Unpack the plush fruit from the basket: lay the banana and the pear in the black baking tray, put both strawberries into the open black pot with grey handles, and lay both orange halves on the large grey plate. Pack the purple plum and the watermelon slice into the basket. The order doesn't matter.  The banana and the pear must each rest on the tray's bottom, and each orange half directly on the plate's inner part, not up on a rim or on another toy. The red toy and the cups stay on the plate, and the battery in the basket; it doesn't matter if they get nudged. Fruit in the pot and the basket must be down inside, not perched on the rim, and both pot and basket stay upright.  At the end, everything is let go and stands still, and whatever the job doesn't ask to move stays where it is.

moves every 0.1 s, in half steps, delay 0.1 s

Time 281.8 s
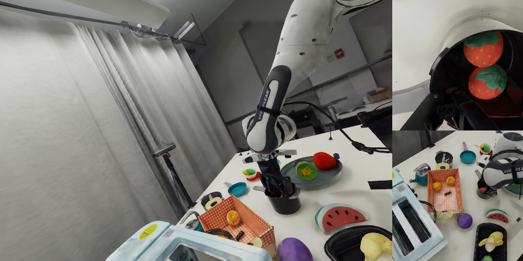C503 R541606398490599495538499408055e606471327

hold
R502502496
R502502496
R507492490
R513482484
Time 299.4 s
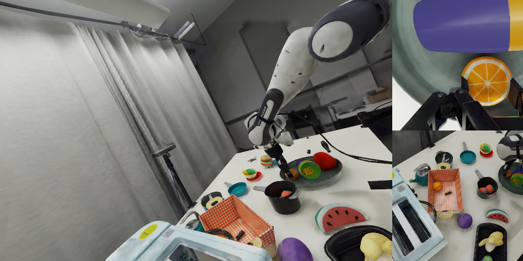C503 R577611437516599493456501410048e605489343

R502498496498500499519
R501498498500500500512
hold
hold
hold
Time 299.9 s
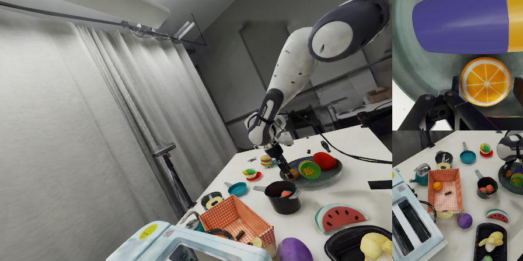C503 R577611437516598493456501410067e605488342

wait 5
R503488490
R505478482
R501452482
R498430483
R484418480502494501500
R471418478504490502500
R459434471504486502500
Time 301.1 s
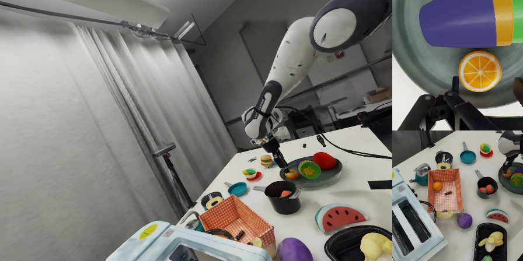C503 R574599437514599495458502409067e605484339

R453450465504486500500
R444464461506484501500
R439472458506484501500
R433476455508482502488
R431478456510482503488
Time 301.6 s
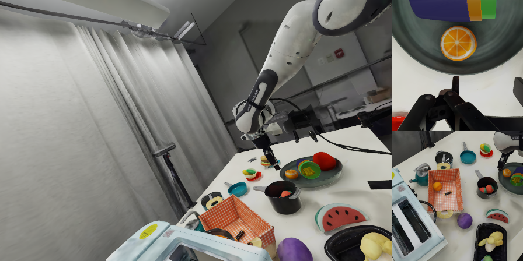C503 R563591432512599498465503407066e604479334

R429480455512482504492
R427482454512482504500
R427484454512484504500
R427484454514484503500
R427486454514486503500
